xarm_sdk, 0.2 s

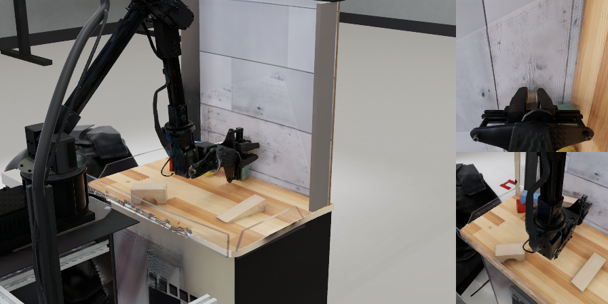R 390 -37 68, 100 -1 -6, -6 1 -100, 16. Camera -483 -834 486, 67 66 -34, 70 -72 -1
arm.set_servo_cartesian([389.8, -36.6, 67.8, -93.5, 0.4, -90.3])
arm.set_gripper_position(248)

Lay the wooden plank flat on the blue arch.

arm.set_servo_cartesian([387.2, -36.8, 63.9, -93.2, 0.3, -90.6])
arm.set_gripper_position(0)
